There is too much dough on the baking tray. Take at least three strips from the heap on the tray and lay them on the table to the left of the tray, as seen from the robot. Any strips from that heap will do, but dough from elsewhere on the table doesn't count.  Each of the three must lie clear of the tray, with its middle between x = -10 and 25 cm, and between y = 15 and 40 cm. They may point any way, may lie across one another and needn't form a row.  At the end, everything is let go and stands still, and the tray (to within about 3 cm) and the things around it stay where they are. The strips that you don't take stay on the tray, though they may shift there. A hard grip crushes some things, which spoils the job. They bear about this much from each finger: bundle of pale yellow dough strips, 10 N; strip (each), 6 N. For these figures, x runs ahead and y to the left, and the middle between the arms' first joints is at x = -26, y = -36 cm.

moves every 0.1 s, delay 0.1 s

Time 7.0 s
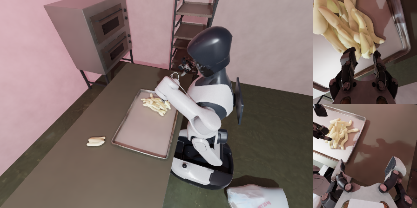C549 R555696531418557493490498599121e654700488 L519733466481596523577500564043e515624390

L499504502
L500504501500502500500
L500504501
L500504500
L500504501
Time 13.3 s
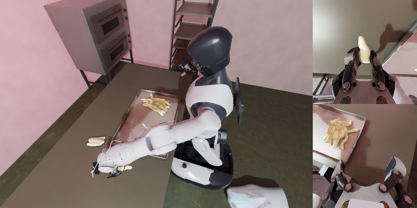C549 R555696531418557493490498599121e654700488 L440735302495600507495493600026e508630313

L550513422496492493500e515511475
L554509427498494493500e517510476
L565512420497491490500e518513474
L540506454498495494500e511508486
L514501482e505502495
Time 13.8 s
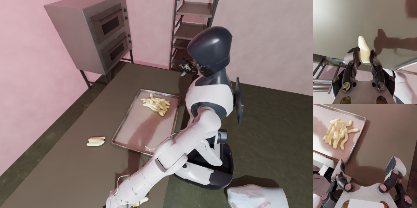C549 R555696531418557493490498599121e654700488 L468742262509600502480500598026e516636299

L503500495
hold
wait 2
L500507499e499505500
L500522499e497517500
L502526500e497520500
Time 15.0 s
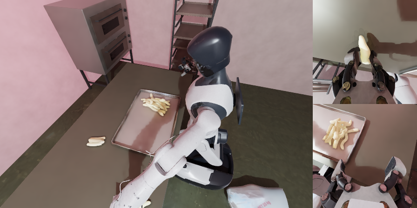C549 R555696531418557493490498599121e654700488 L470749259510600502479500598026e516643298

L501500500500500500518
L501500500500500500518
L500492500500500500513
L501485499
L500469500
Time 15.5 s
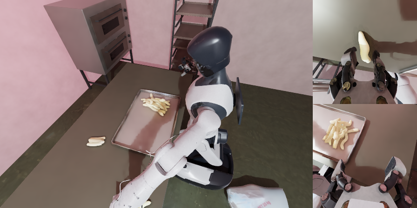C549 R555696531418557493490498599121e654700488 L470748260510599502480500598044e517641298

L500456500
L497456501
L498464501
L499481500
L499493500
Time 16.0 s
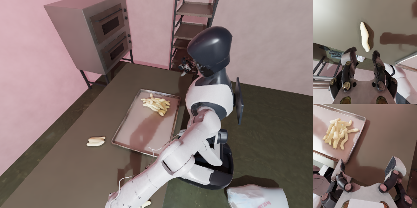C549 R555696531418557493490498599121e654700488 L470730259510599502480500598044e522630296

hold
hold
hold
hold
L494499505499501501500e498498502
L478496519500502504500e494495508
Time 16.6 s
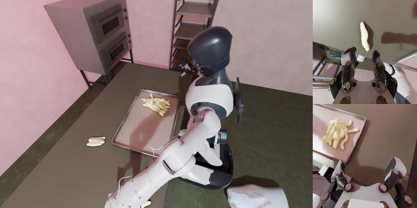C549 R555696531418557493490498599121e654700488 L469729260510600502480500598044e522628297

L454490541501503509500e488491516
L435485565501505512500e483486524
L425481590501508514500e480483533
L423480616503510516500e478481541
L430480640504512516500e477481549
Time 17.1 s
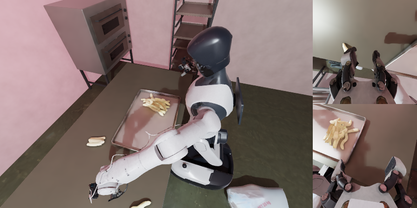C549 R555696531418557493490498599121e654700488 L441723288490599502487497599044e515623307

L447484660504513514500e478483556
L475492604503509507500e487491536
L492498612502510505500e489493540
L504502644502512507500e489494554
L509500621503513504500e492494544
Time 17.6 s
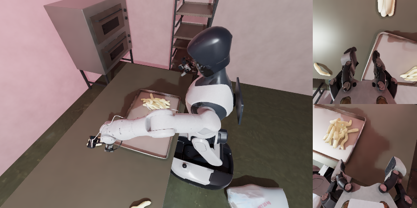C549 R555696531418557493490498599121e654700488 L421717351471595509504492600044e507617329

L529508612502512502500e496497544
L551516633500512503500e498500556
L549512611501514501500e499500545
L564516593499513500500e503502542
L585522600497514501500e507505552
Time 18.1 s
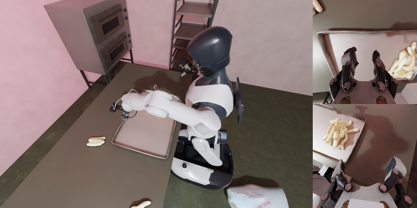C549 R555696531418557493490498599121e654700488 L437721409468593517525491597044e505616354

L577519583499515498500e506504542
L579519562498513498500e509506537
L594520561496514500500e513508543
L627526567495520498500e518511552
L612521542495517499500e518511542
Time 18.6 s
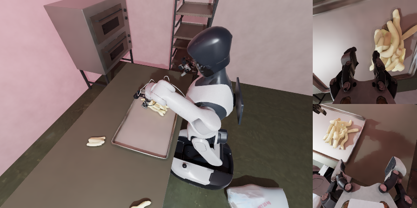C549 R555696531418557493490498599121e654700488 L479731448472594519547496588044e509618375

L592515526496514499500e516509532
L569511515497511499500e512507523
L542506507498507499500e508505513
L518503503499503499500e503502505
L504500501
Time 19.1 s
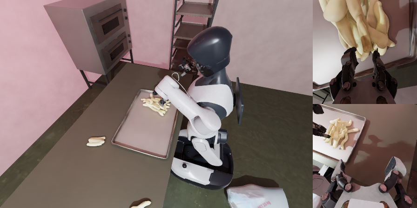C549 R555696531418557493490498599121e654700488 L514737458477596518563501578044e515622388

hold
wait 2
L501502501500500500493
L501503502501500500493
L501504502501499500495
L501505501
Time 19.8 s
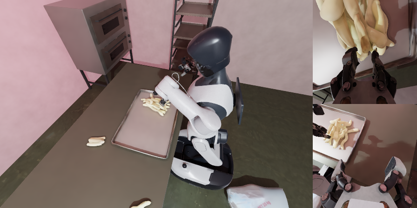C549 R555696531418557493490498599121e654700488 L515737459477595519563500578038e515622389

L501505501
L500505501
L500505501
L500505501
L500505501500499500500
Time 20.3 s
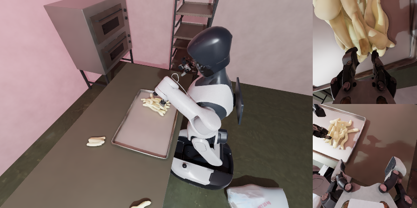C549 R555696531418557493490498599121e654700488 L515739459477595519563500578038e515624390

L500505501
L500505501
L499505500
L499505500
L498505501
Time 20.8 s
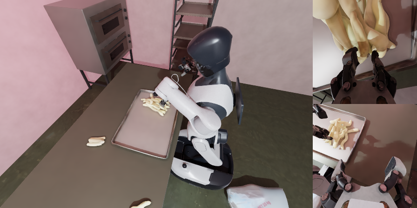C549 R555696531418557493490498599121e654700488 L515741460476595518562500579038e515626391

L499504502
L499504501
L499505501
L499505501
L500500500
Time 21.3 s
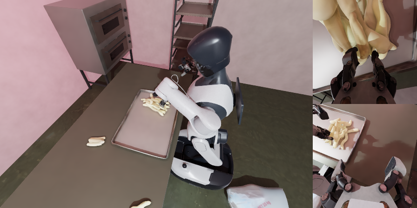C549 R555696531418557493490498599121e654700488 L514743460476595518562500579038e515627391

L500500500
L500499500
L501499500
hold
L501498500
L501497500
L500498500500500500495
L500499499500500500495
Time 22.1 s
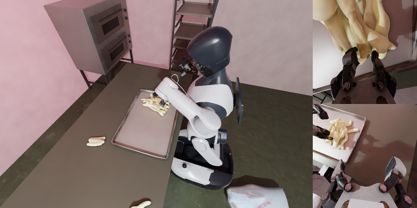C549 R555696531418557493490498599121e654700488 L514742460476595518562500578037e515627391

L500500499500500500495
L500500500500500500495
L500500500500500500495
L500500500500500500495
L500500500500500500495
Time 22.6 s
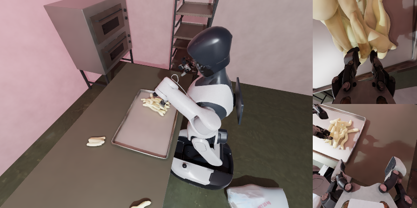C549 R555696531418557493490498599121e654700488 L514742460476595518562500578029e515627391

L500500500500500500495
L500500500500500500495
L500500500500500500495
L500500500500500500495
L500495500500500500508
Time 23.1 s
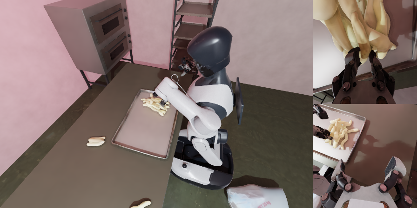C549 R555696531418557493490498599121e654700488 L514742460476595518562500578025e515626391

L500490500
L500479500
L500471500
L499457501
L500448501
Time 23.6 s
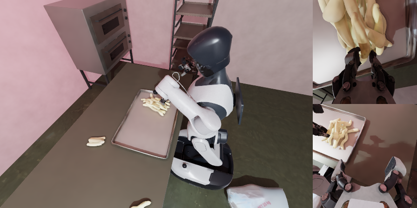C549 R555696531418557493490498599121e654700488 L515733459477596518562500578025e516621389

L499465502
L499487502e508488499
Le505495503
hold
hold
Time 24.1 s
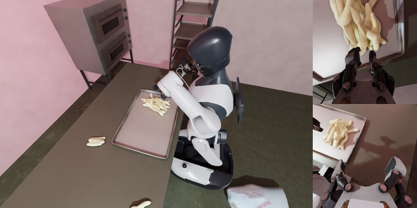C549 R555696531418557493490498599121e654700488 L514722460476595519562500578023e519612386

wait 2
L501506499500500501500e500503503
L502519497499501504500e499511509
L505533494498503507500e499520516
L509540492497505509500e500525519
L511536493498505508500e501524518
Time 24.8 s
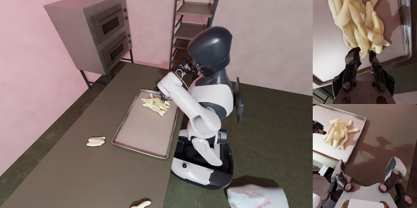C549 R555696531418557493490498599121e654700488 L514730459469593519564506577023e519616389

L510525495499504505500e501517512
L505511496e501508505
L501503498
hold
hold
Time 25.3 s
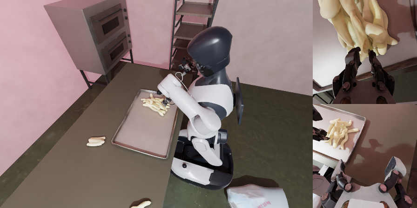C549 R555696531418557493490498599121e654700488 L517738458464591519567511574023e519623393

hold
L499501500500499500514
L498503501499498500513
L498504502499497500509
L499504502
L499502501
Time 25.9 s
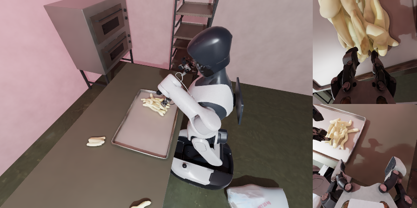C549 R555696531418557493490498599121e654700488 L517739458464592517565512575036e519624394

L499503501500498500500e505498504
L499503501e506499505
L498503502501498501500
L497503502
L499503501
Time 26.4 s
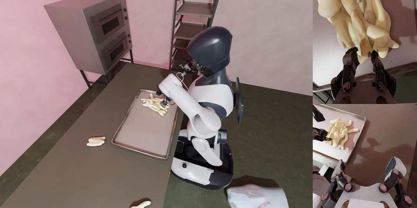C549 R555696531418557493490498599121e654700488 L516741458463591516562512577036e520624396

L499502501
L499503501
L499504502
L499505502
L499504501
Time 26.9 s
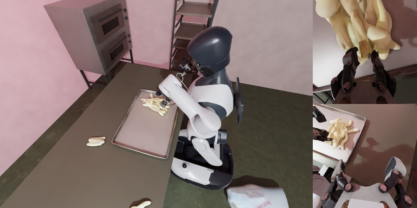C549 R555696531418557493490498599121e654700488 L515742459462591516562512577036e520625396

L499504501
L499504502
L499504502
L499504501
L499504501
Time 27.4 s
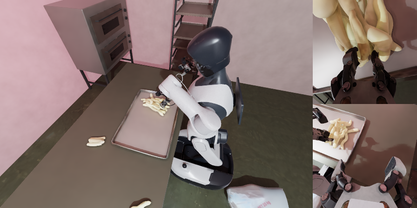C549 R555696531418557493490498599121e654700488 L515744459462591516562512577036e520627397

L500500500
L500500500
L500499500
L501498500
hold
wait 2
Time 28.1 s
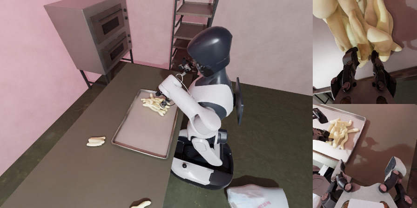C549 R555696531418557493490498599121e654700488 L515744459463591516562512577037e520627397

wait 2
L501498500
L501499500500500500495
L500499500500500500495
L500500500500500500495
L500500500500500500495
L500500500500500500495
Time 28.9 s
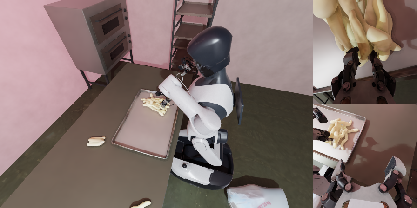C549 R555696531418557493490498599121e654700488 L515743459463591516562512577031e520626397

L500500500500500500495
L500500500500500500495
L500500500500500500495
L500500500500500500495
L500500500500500500495
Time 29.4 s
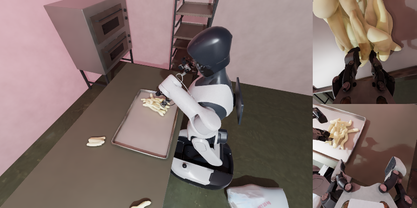C549 R555696531418557493490498599121e654700488 L515743459463591516562512578026e520626397

L500500500500500500508
L500495500
L500491500
L499479500
L499470500
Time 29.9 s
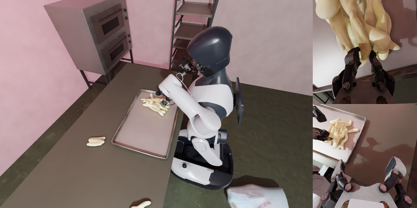C549 R555696531418557493490498599121e654700488 L515742459463591516562511577026e520625396

L498456501
L499448501
L498465502e513472491
L498487502e510487499
hold
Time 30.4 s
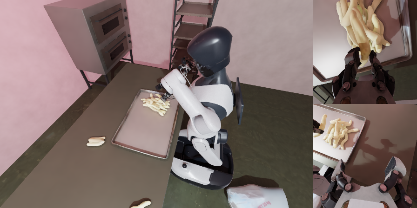C549 R555696531418557493490498599121e654700488 L515723459463591517562511578026e523612390

hold
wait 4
L494499500500499500500e499499498
L477495497502497501500e495497492
L451490492504493502500e489494483
L426485482505489502500e484492473
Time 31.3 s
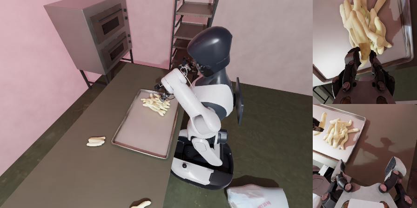C549 R555696531418557493490498599121e654700488 L509723458462591517560511579026e523611388

L407481470506486502500e481491465
L393478453506483503500e480490457
L386478432505481503500e480491449
L386480409505480502500e481493442
L393485386504480500500e484496436
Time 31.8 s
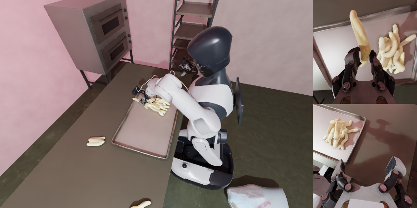C549 R555696531418557493490498599121e654700488 L462713435455588515538504592026e514607369

L408494365502480498500e488500432
L449499412501487499500e494502458
L464505404501487497500e498504457
L472514375501486494500e500508444
L478512394499486496500e501507456
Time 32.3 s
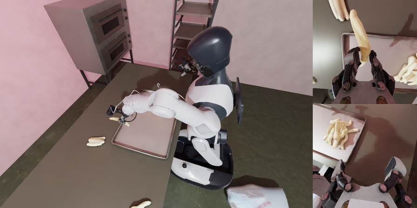C549 R555696531418557493490498599121e654700488 L430712382456590507514499599026e510607343

L498520400499488493500e504510459
L513529381500489490500e508514449
L512525400499489493500e507512461
L527528414500491491500e509513465
L543534406502491488500e513517459
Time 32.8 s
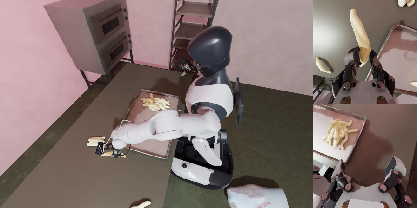C549 R555696531418557493490498599121e654700488 L432724330468595498496500600026e513613319

L565548386500487484500e516523453
L567543412501491485500e516521462
L560534436502493487500e514518470
L548526455502494490500e511514479
L529515475501497495500e507508488
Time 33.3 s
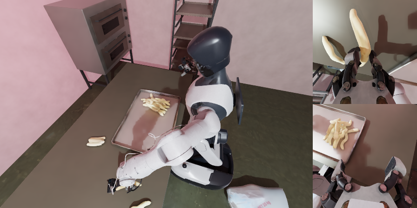C549 R555696531418557493490498599121e654700488 L462743289492600498481500598026e520621302

L511506489e503503495
L501501498
hold
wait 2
L499508500e498507498
L499522500e496518495
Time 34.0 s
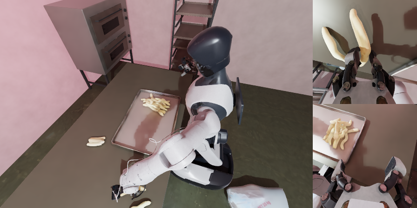C549 R555696531418557493490498599121e654700488 L467746284495600499480500598025e521623299

L501527499e496521494
L502516499e498513496
L500504500
hold
hold
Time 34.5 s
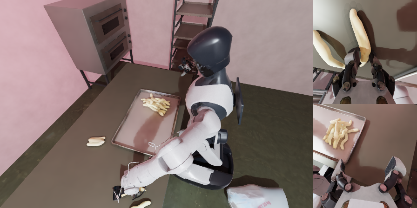C549 R555696531418557493490498599121e654700488 L467753284495600499480500598025e520629298

hold
L500500499500500500519
L500500499500500500519
L500492500500500500513
L500485500
L500469500
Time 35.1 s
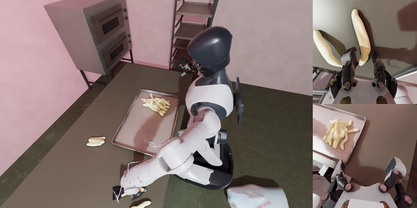C549 R555696531418557493490498599121e654700488 L467751284495600499480500598043e521627298

L500456500
L498456500
L499464499
L501481500
L500494500
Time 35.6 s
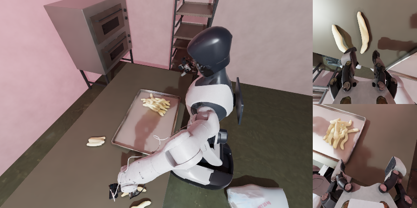C549 R555696531418557493490498599121e654700488 L466734284495600498480501598044e526616299

L502501500
L502501500
L502501500
L502501500
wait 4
L495498502500499501500e499499502
L481491509499499505500e496496506
L460481519498499510500e492492513
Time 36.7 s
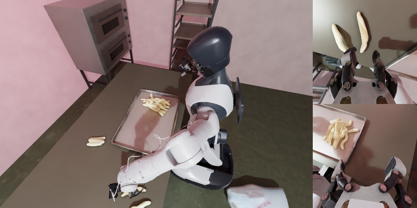C549 R555696531418557493490498599121e654700488 L466733285494600499479500598044e526615300

L441472533499499515500e488488521
L428465546499499519500e485487527
L421459562499499521500e482486534
L421456582500500522500e480487541
L426457601502501521500e479489548
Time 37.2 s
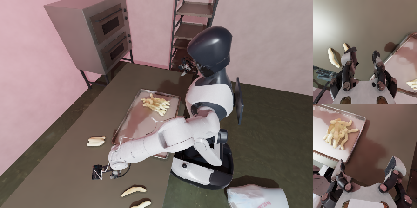C549 R555696531418557493490498599121e654700488 L433717307464593497476494597044e520610313

L438462620504502520500e478493554
L454471635506502517500e479498558
L476484647507503513500e481503562
L500499652507503508500e484509565
L527513653507503503500e488514566
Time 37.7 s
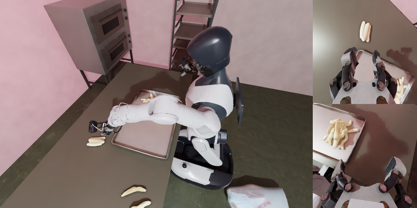C549 R555696531418557493490498599121e654700488 L408701370438578504479478595044e510608340

L551525648507503498500e493519565
L574535638505504494500e498522563
L593541624503505490500e503525560
L608543607501505487500e507526556
L615540589498505486500e510527550
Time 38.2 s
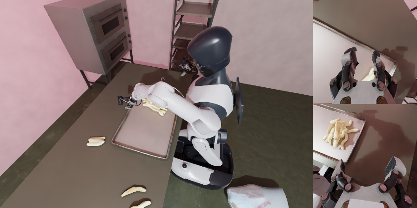C549 R555696531418557493490498599121e654700488 L440716437445582513480471594044e508617371

L617535571497506486500e513526544
L613529555497507486500e514523537
L601521539496507487500e514519531
L585515527496506489500e513516524
L562508518497505492500e510512517
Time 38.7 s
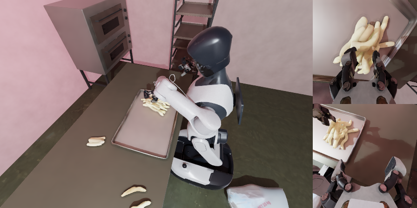C549 R555696531418557493490498599121e654700488 L493732466467594512483482597044e513628390

L537504511498504495500e506507510
L514500505e503503504
L502499502
hold
hold
